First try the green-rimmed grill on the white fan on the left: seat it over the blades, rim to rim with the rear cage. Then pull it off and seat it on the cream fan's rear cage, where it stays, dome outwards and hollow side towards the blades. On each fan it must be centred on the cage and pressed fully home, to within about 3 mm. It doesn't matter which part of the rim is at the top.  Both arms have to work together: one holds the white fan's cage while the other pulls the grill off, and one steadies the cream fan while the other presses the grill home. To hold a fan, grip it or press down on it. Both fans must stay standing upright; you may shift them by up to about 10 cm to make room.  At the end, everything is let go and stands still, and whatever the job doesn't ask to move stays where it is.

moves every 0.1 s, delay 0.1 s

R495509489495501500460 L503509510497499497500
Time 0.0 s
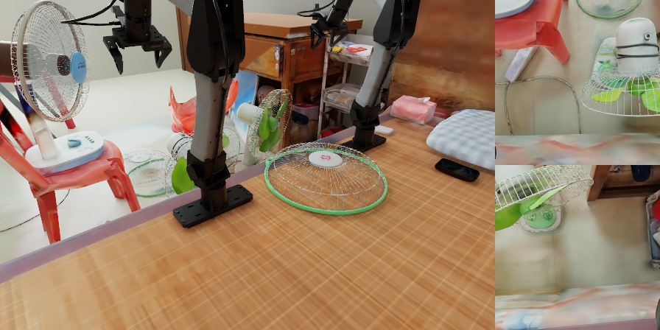C529 R574541557476590535581499558098 L433540455474589538580498560098

R489518478490502500460 L506518520495499495500
R485526467486503500460 L508526528493498492500
R490519472489504500463 L505522521494497494500
R492516470489505501473 L504521520494495495500
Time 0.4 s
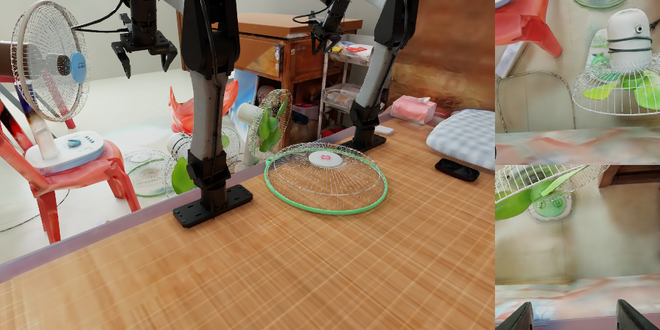C529 R570548551477594525581505558032 L436546462481593533581496558098

R491517467488506501491 L505521521494494495500
R488523461484506500500 L508525526493494494500
R491517469487505500500 L504521520494494495500
R491517469487506501500 L504521519494494495500
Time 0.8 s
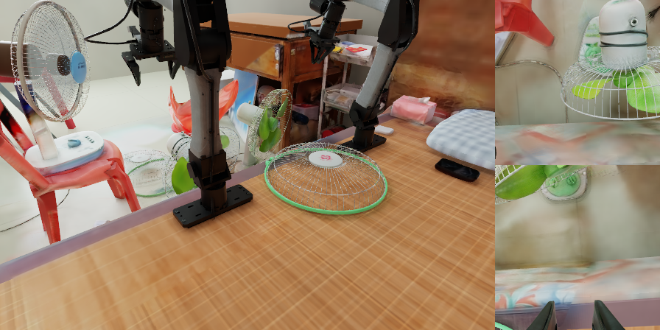C529 R566555542478596515583510554023 L439553470485596525580496560098

R489519466486506501500 L506522520494494496500
R486524459483505500500 L509525525493494495500
R489516468487505501500 L507520520495495496500
R489515469487506501500 L506519520495494496500
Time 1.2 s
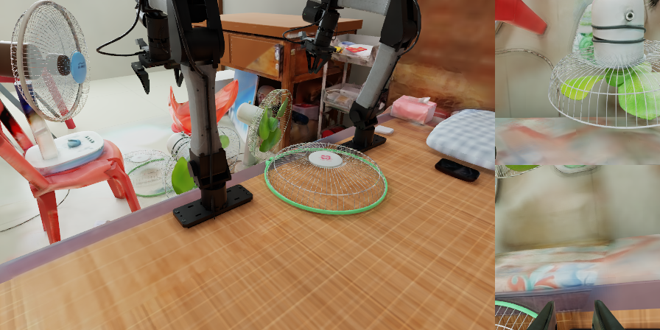C529 R562562533480598503585516550023 L442561477490598518578496562098

R488516467486506501500 L506518521495494497500
R485521461484505500500 L508523525494494496500
R489515469487505501500 L507518521495496497500
R489515469487505500500 L507518520496495497500
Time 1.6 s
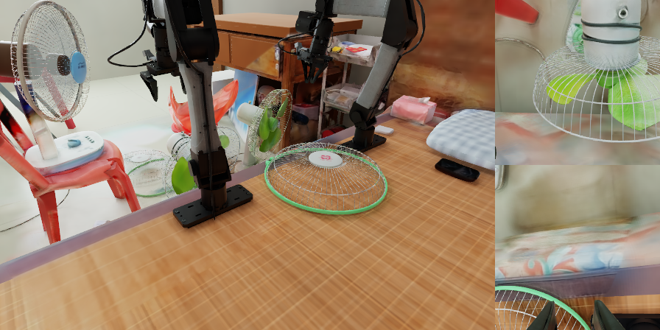C529 R559568525481598493587520545023 L445568482494599512576497565098

R488516467486506500500 L507517521496495498500
R486521460483505499500 L510521526495495497500
R490515468486505499500 L508518520495496497500
R488515469486506499500 L508520518495495497500
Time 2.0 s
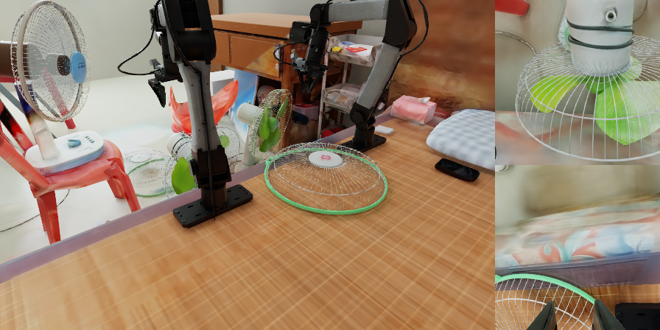C529 R554574515481596480589525539023 L448576490497600506574498567098

R486517467485506499500 L508520518495495497500
R485523460482506498500 L510524522495495497500
R489517469485505498500 L510520517495496497500
R489516469485505498500 L507519511496496497500
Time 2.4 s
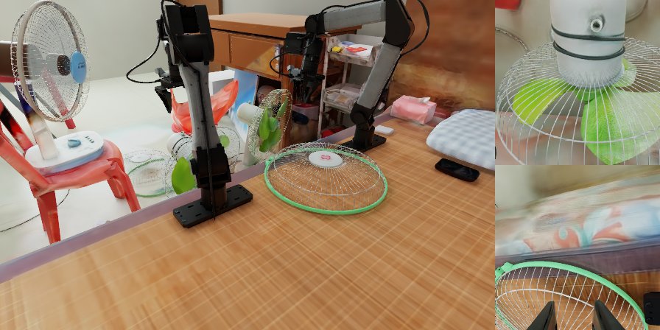C529 R551580507482594471590528533023 L450582496499600502573499569098

R487517467485505498500 L504516507498496498500
R487523459482505496500 L503517509498497498500
R490517468485505497500 L503516506498498498500
R492515471486504496500 L504513503497498498500
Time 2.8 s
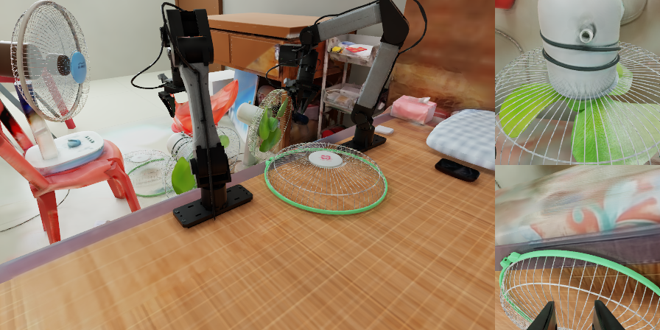C529 R547588497484589458592529526023 L450588499499600501571500571098

R494513473488502495500 L504507500498499498500
R497516471488500493500 L504504498498499498500
R500515473489500493500 L504504497497499498500
R501509480491501495500 L504504496497499498500
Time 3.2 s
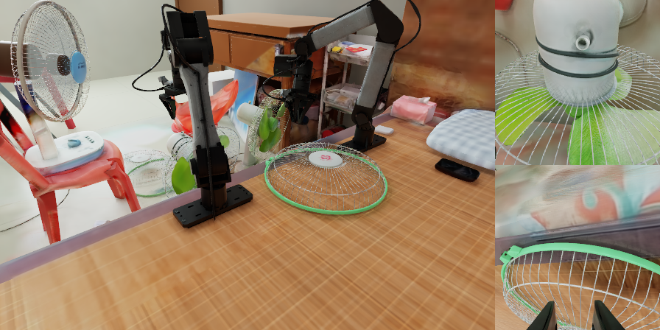C529 R545593491487586451593527523023 L450588500499600502570499571098

R503507483493501495500 L504504496497499499500
R505506485493500494500 L503503496497499499500
R507507485494499493500 L503502496
R508507486494498493500 L501502497
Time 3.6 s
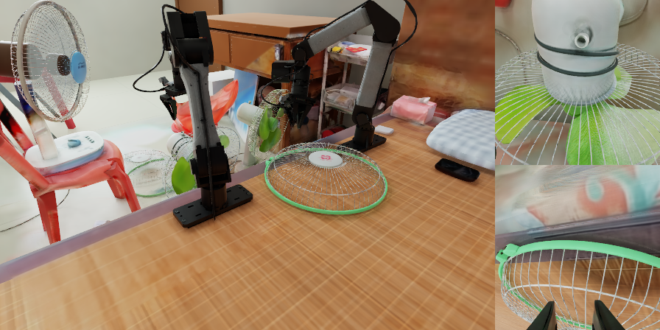C529 R544595488488585448594526522023 L451589500500600500570500572098

R508507486494498493500 L501501498
R508507486494498493500
R509506486495498493500
R509504488495498494500
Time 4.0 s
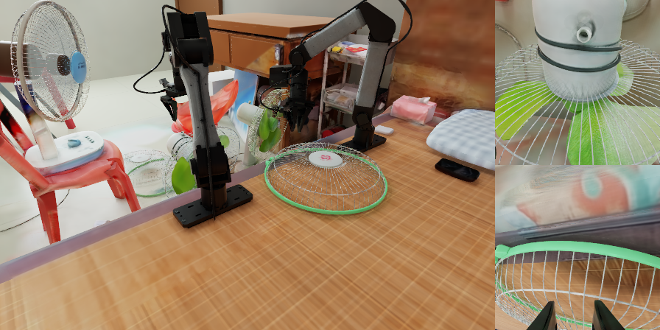C529 R544598486493584446595523523023 L451590499500600499569501572098

R508502490496499495500
R508501492496500495500
R508500492496500495500
R508500492496500495500
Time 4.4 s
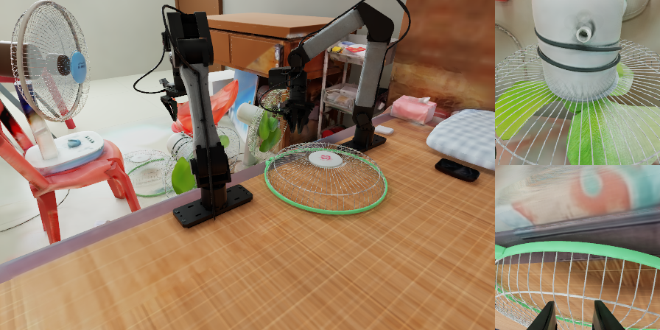C529 R544598485494583445595522524023 L451590499500600499570501572098

R508500492496500495500
R508499493497500496500
R507499495498500496500
R505499497
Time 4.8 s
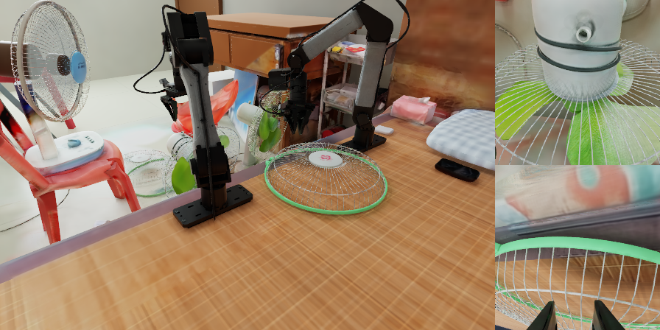C529 R545599484496582443595521523023 L451590499500600499570501572098

R503499499
hold
hold
hold
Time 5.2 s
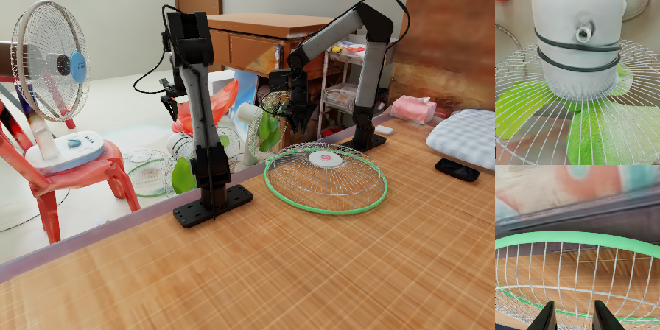C529 R546598483498582443596519523023 L451590499500600499570501572098

hold
R497503499500498499500 L498507504503500503460
R495505497499497498500 L497514507505499505460
R493506496499497498500 L496516509507499506460
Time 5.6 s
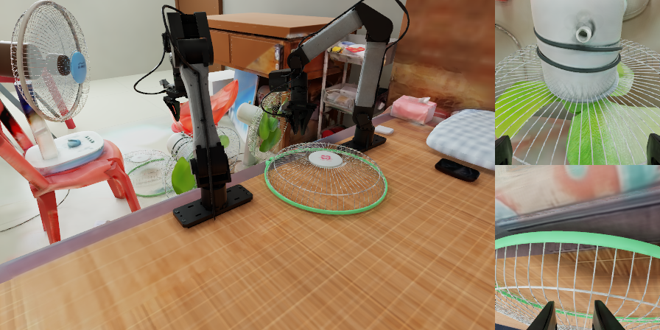C529 R547599483499582442596517523023 L452592499501600498570501572069

R491503497500497499500 L493508513509499508479
R490501498 L490499516511499509489
R490501498500498501500 L488494516511499509500
R491502498500498500500 L488492514511499509500
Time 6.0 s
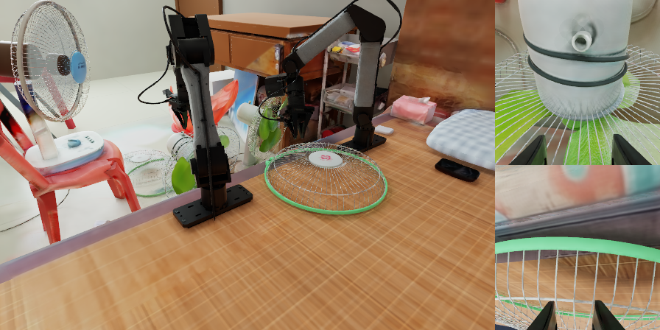C529 R546602481505581441596513526023 L452599500497600501569502572038

R490502499 L488493512510499508500
R489502499500498501500 L488494511510499508500
R490502499500498501500 L488494512509499508500
R491501499 L489491511508499507500
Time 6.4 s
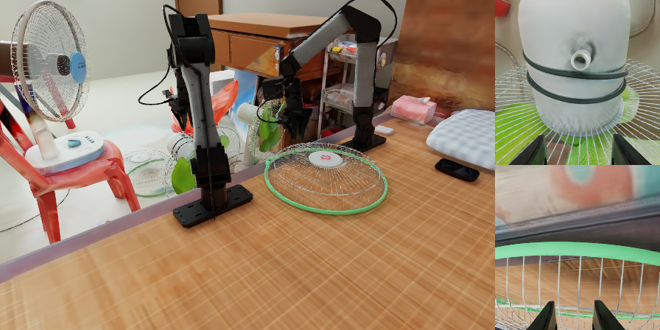C529 R545603480508580441595511528023 L451602501493600505569501572038

R492499500 L491489510507499506500
R493498501 L493488507506499505500
R492497501 L494488505505500504500
R493498501 L495488504505500504500
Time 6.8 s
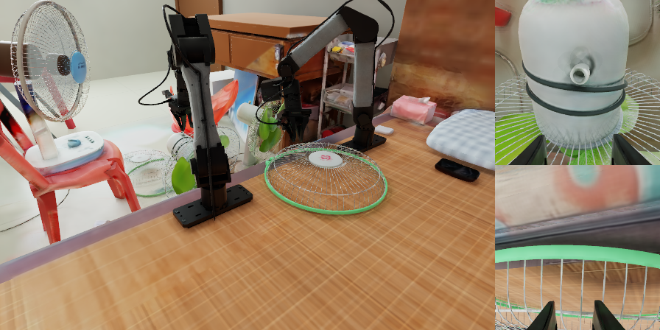C529 R545603480509580441595510528023 L450602502491599507569501572038

R493498501 L495487505505500504500
R494498500 L495488504504500504500
R496499500 L496493503502500502500
R497500500 L498498502
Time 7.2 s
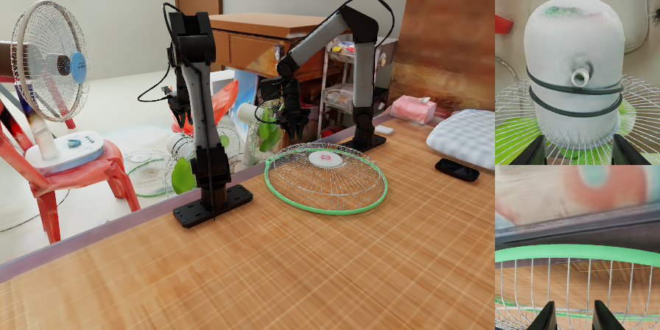C529 R544603480508580441595512528023 L449599503489599510569500573038

hold
hold
hold
hold
